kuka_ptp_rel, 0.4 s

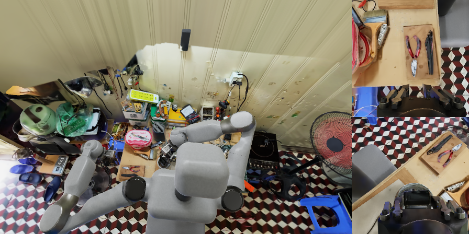R joints -134 -78 92 113 50 -23 -38, 222 129 188, -25 29 -92, 65 76 7, 52. L joints 141 -28 -97 -119 1 -1 79, 187 448 153, -1 -17 -99, -100 3 0, 27. Camera -97 41 1416, 47 2 -88, 9 -100 2

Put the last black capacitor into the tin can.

R: PTP_REL {A1 -0.30, A2 -0.17, A3 -0.61, A4 -0.37, A5 -0.55, A6 0.74, A7 0.31}
R: GRIP(11.4)
L: GRIP(27.2)
